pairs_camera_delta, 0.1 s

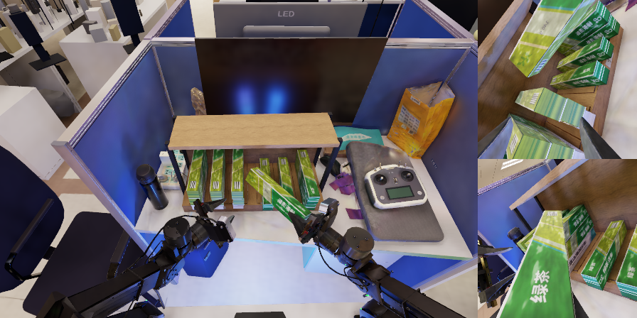R 162 157 705, -68 -51 53, 67 -12 74, 33. L -38 155 744, 67 -48 56, 38 88 30, 63. Camera 849, -3 -66 -75

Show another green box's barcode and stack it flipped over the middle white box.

R: position x=-1 y=+13 z=-16 rotation rx=-7.8 ry=-9.7 rz=-1.1 grip=-11 | L: position x=-2 y=+9 z=-6 rotation rx=+6.2 ry=+1.5 rz=+7.6 grip=+1
